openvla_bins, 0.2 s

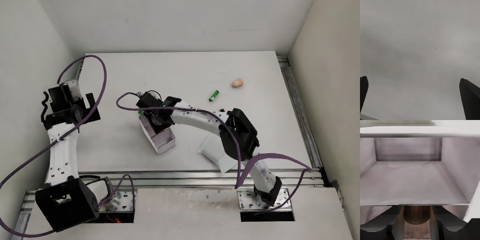R -89 33 971, -25 10 96, 83 -49 26, 23. L -378 -11 880, -23 -19 95, 95 -26 17, 90. Camera 939, -1 -50 -86

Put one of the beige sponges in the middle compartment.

128 128 128 128 128 128 0 128 128 128 128 128 128 253
